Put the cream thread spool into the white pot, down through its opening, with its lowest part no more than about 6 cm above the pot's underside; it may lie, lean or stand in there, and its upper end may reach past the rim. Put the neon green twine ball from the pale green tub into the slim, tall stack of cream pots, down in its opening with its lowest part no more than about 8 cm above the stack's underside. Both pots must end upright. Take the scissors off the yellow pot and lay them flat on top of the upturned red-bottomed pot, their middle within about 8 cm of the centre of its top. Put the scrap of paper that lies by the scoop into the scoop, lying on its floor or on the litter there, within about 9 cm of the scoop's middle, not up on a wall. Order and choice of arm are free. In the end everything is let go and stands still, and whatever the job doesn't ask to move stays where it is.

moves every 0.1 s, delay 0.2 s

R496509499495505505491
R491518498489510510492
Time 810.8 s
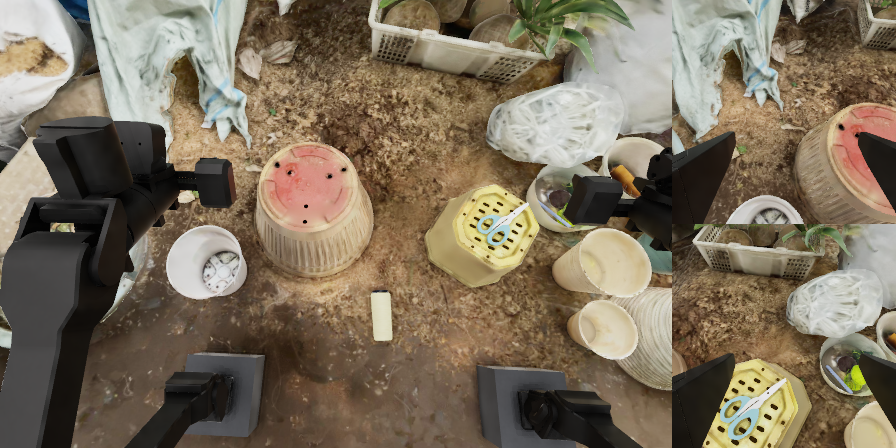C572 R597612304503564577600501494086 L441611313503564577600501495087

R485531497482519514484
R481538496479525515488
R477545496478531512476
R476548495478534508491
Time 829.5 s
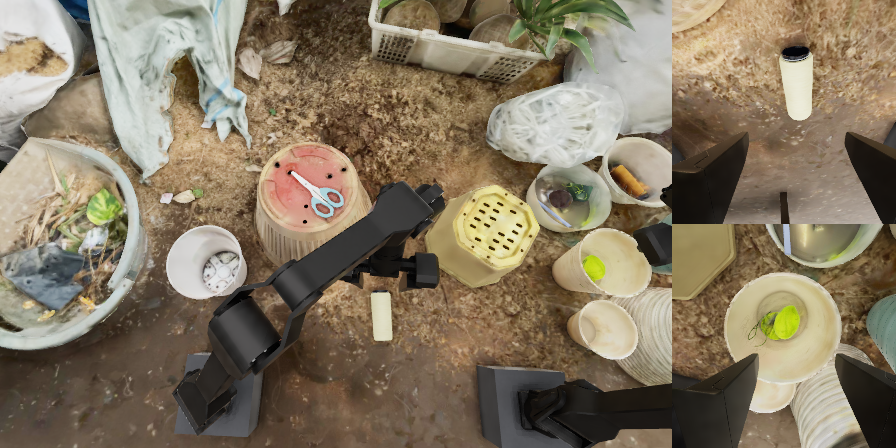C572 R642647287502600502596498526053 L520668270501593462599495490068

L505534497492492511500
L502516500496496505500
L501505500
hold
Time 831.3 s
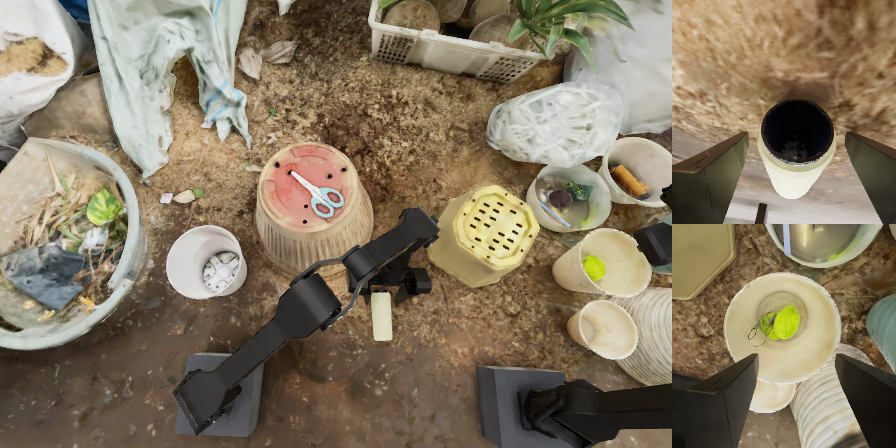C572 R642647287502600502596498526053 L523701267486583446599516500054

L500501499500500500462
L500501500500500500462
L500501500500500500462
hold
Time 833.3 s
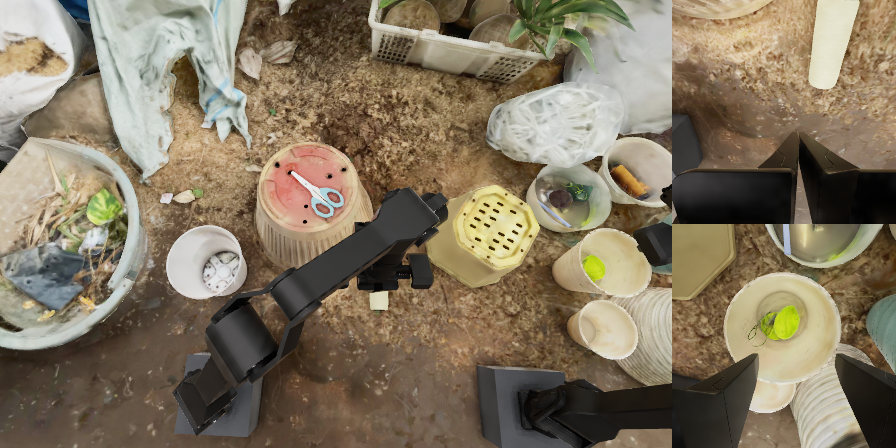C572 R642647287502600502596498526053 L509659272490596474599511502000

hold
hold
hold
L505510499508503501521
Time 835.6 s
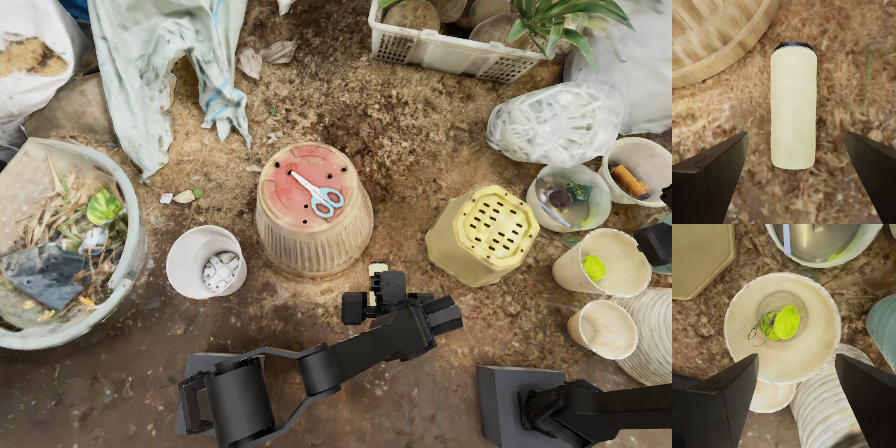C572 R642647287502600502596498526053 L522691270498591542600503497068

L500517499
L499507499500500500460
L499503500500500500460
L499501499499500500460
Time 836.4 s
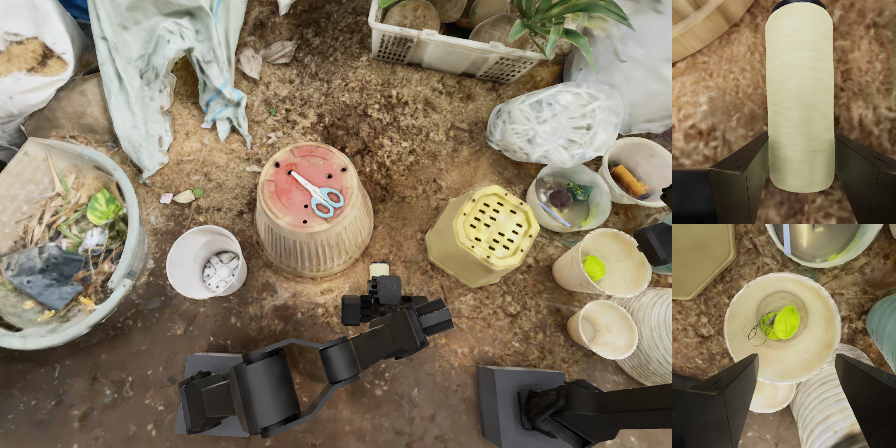C572 R642647287502600502596498526053 L522701270499591542600503497037

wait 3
L500484500
L499467500
L500447501
L500437501
L501430501
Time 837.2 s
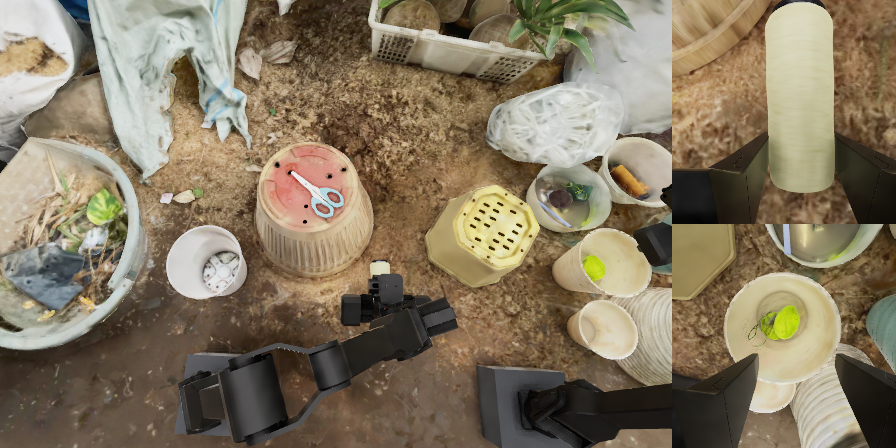C572 R642647287502600502596498526053 L522690270498591541600503497037

L499430500
L495431502
L491431503500499500490
L479435504494494499490
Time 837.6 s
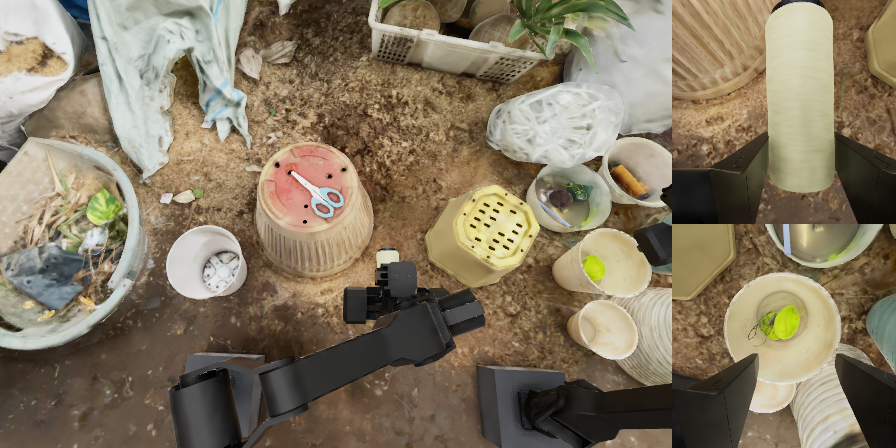C572 R642647287502600502596498526053 L522666270498591541600503498037

L470439505488490498490
L455452508484484497490
L446462509484481495490
L438478511486476492490
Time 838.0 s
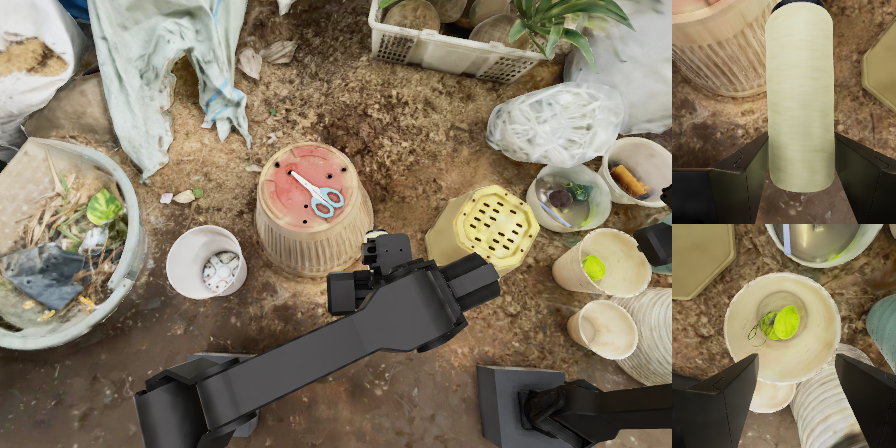C572 R642647287502600502596498526053 L513641272496595531600502507037

L436488512488473489490
L434499511488469488490
L434503512488466488490
L434506511489463487490
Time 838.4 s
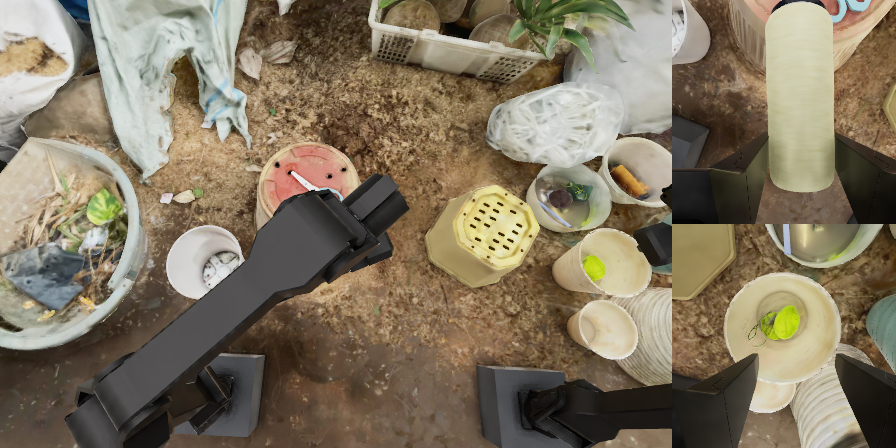C572 R642647287502600502596498526053 L489632277500599511591495541037

L435507512490461487490
L435509512490459486490
L436511513489458485490
L441517511488460485490
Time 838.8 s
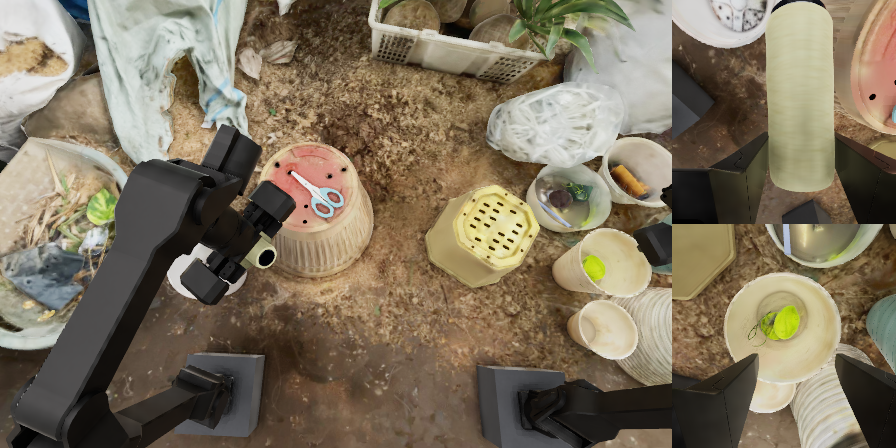C572 R642647287502600502596498526053 L462635282515599499556492582037

L446521510487463485490
L465523507492474487490
L480523504497484491490
L494514502500494496490
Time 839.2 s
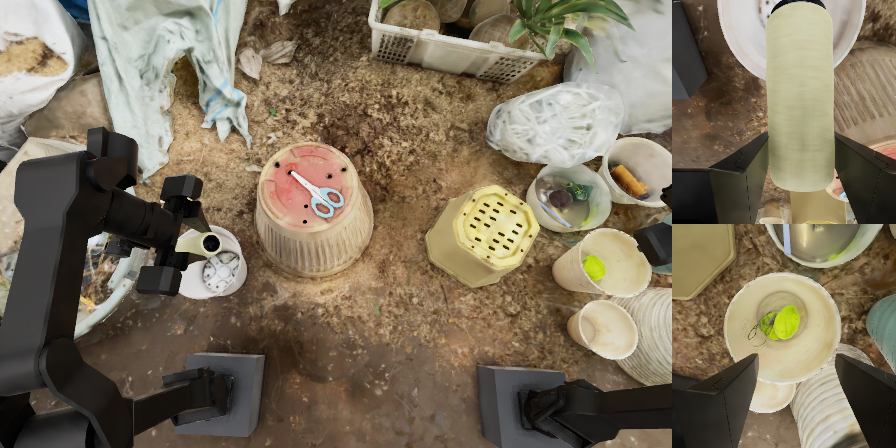C572 R642647287502600502596498526053 L439642286535594497505502600037

L497505501
hold
hold
hold
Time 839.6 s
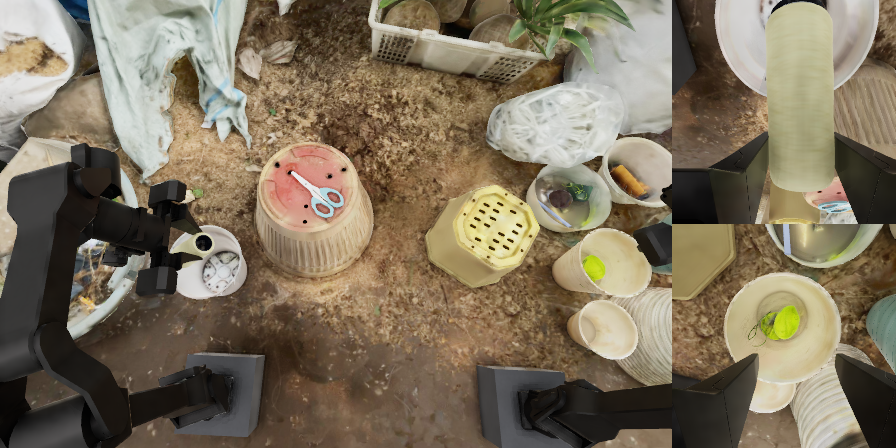C572 R642647287502600502596498526053 L436647288540591500496502600037

L497517501
L495535501
L496548501
L498551501
L500551500
L500549500
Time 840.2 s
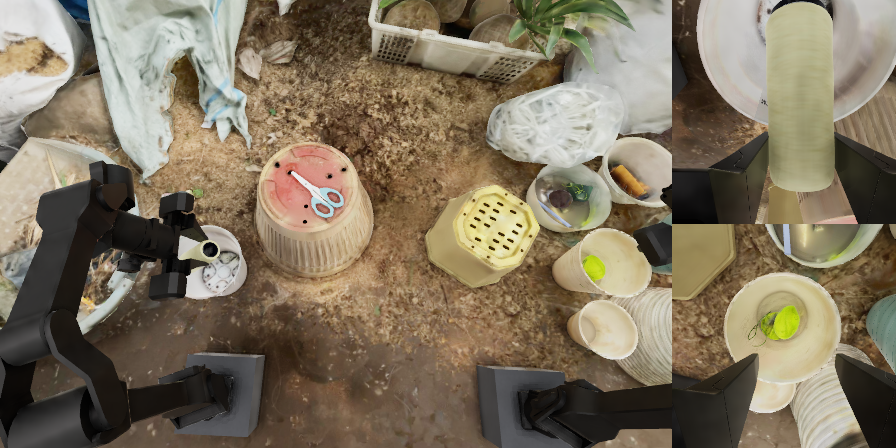C572 R642647287502600502596498526053 L435661287541591499495503600037

L500537500
L500526499
L500513500500500500522
L500505500500500500522
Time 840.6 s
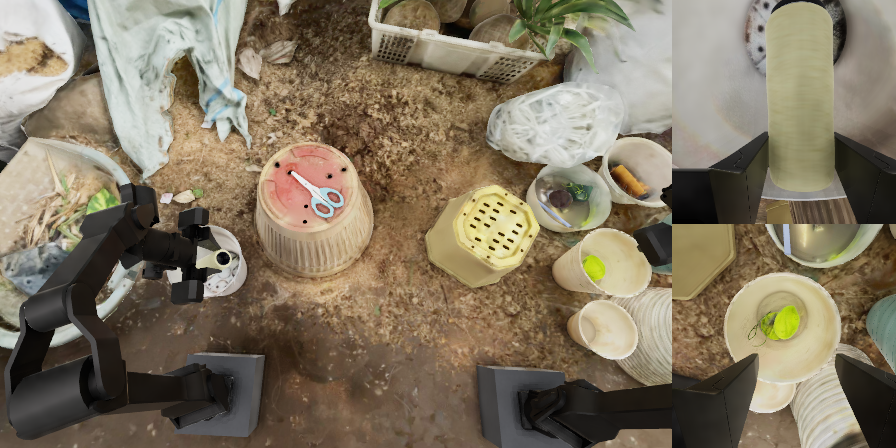C572 R642647287502600502596498526053 L435679287541591500495503600037

L500500500500500500521
hold
hold
hold
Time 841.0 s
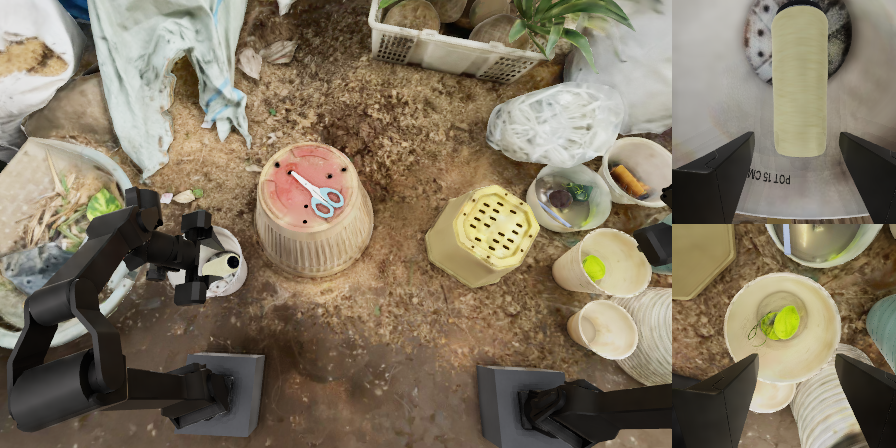C572 R642647287502600502596498526053 L435680287541591500495502600056

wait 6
L500484500
L501468500
L498459503504513503500
L496459507508526506500
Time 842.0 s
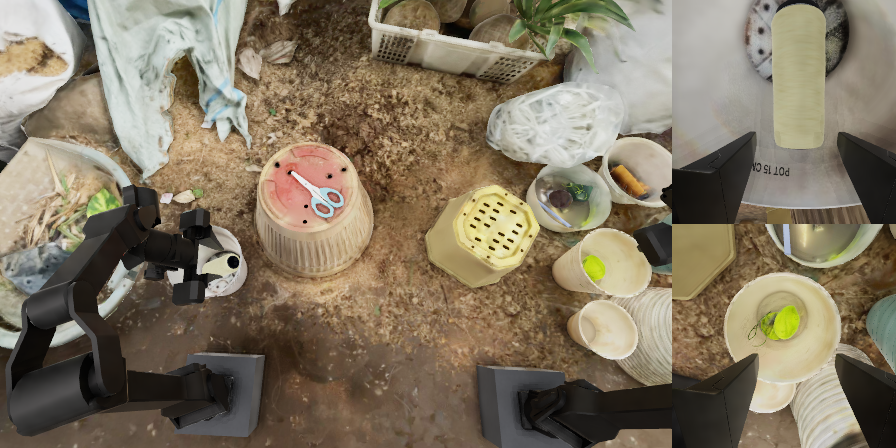C572 R642647287502600502596498526053 L435674287541591500495502600057

L488468518511537509500
L483478525512540510500
L478489530511542510494
L477494532510544510494
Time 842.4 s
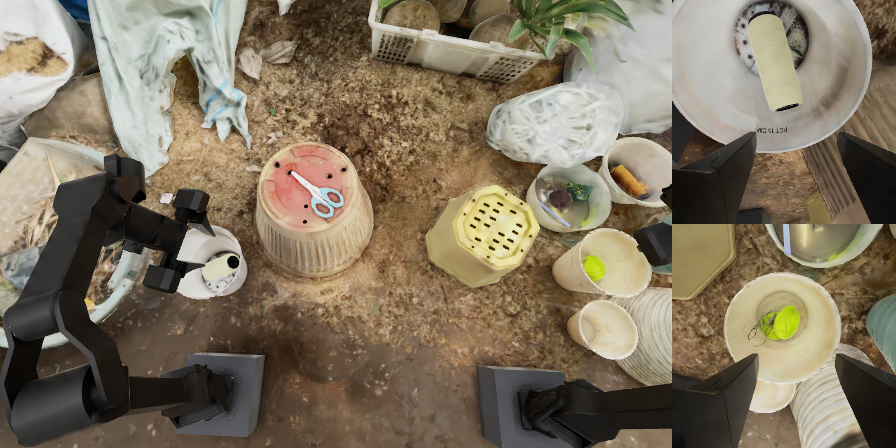C572 R642647287502600502596498526053 L432662292533594496532493594057

L476500533507544509495
L476502533506544509500
L476505533505544509495
L476506533504544509500
